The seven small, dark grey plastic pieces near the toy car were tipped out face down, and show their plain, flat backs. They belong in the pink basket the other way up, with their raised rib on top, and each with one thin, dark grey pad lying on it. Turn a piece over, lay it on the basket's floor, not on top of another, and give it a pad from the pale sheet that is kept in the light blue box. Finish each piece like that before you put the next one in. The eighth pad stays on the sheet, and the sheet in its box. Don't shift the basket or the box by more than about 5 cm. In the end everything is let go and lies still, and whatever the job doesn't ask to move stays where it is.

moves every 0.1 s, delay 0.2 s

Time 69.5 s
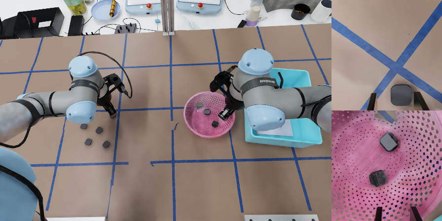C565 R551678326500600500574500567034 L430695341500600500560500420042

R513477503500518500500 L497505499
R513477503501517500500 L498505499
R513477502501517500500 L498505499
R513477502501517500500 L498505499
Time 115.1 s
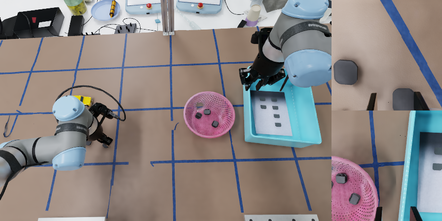C565 R568651340500600499600500493034 L426697308500600500587500451042

R503494500
R503495500
R503495500500501500500
R503495500
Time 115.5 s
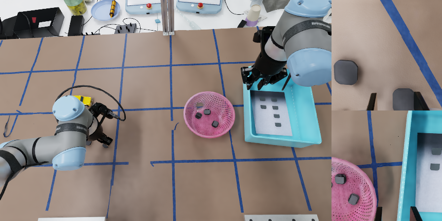C565 R569650340500600500600500492034 L426697308500600500587500451042

R503495500
R503495501
R503495501500501500500
R503495501
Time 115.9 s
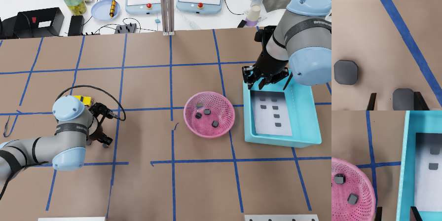C565 R570650340500600500600500492034 L426697308500600500587500451042

R503495500
R503495500
R502496500
R501496500
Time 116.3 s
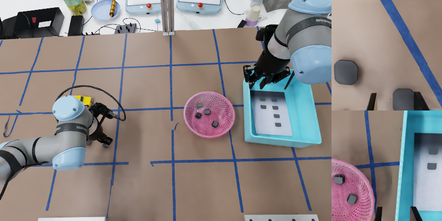C565 R570649340500600500600500491034 L426697308500600500587500451042

R501497500
R500497500
R500498500
hold
hold
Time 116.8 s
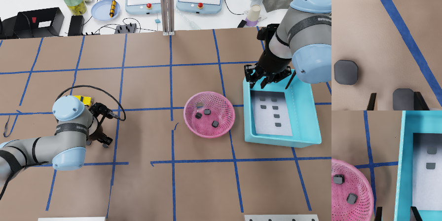C565 R571648340500600500600500491034 L426697308500600500587500451042

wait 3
R504507503
R514525508
R528552515
R544582518
R557604517
